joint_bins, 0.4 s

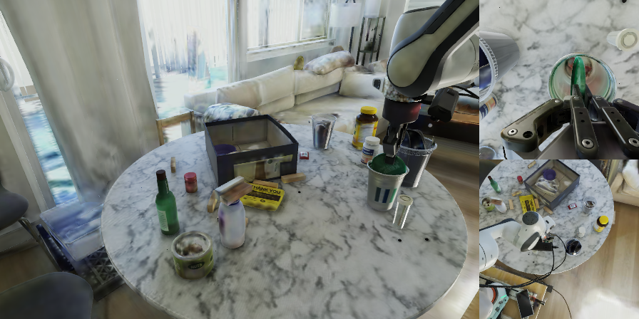R joints -15 -3 -9 -147 -10 148 -31, 412 -202 144, 2 -10 -99, -23 97 -10, 8. Camera 121 506 497, 70 -54 -46, -62 -79 -2

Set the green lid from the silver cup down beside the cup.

128 119 128 128 128 121 127 1
